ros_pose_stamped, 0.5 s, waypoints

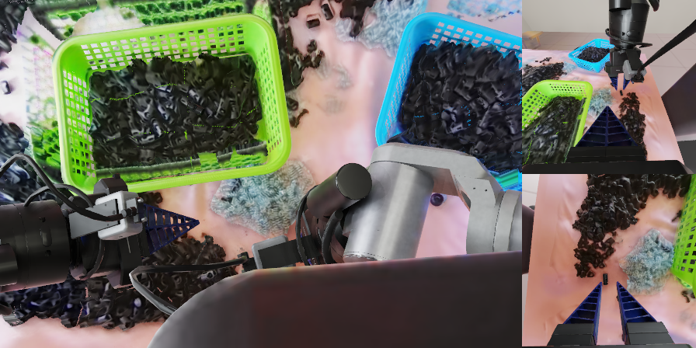R 224 -56 41, -6 29 -95, 97 23 1, 29. L 254 86 155, 12 -88 -46, -99 -13 0, 0. Camera 139 13 1017, 19 -1 -98, -8 -100 0
right_pose: {position: {x: 0.2240, y: -0.0556, z: 0.0407}, orientation: {x: -0.614, y: -0.775, z: -0.097, w: 0.114}}
right_gripper: {position: 0.0291}
left_pose: {position: {x: 0.2540, y: 0.0862, z: 0.1552}, orientation: {x: 0.642, y: -0.562, z: 0.393, w: 0.343}}
left_gripper: {position: 0.0000}

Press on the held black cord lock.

right_pose: {position: {x: 0.2178, y: -0.0610, z: 0.0127}, orientation: {x: -0.616, y: -0.773, z: -0.093, w: 0.118}}
right_gripper: {position: 0.0300}
left_pose: {position: {x: 0.2540, y: 0.0862, z: 0.1551}, orientation: {x: 0.642, y: -0.562, z: 0.393, w: 0.343}}
